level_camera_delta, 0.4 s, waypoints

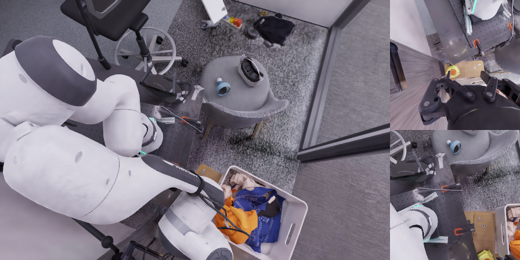R -35 823 -88, -25 94 22, 62 -2 78, 88. Camera 1094, 0 97 25, 100 0 0

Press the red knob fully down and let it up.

R493499507500501503499
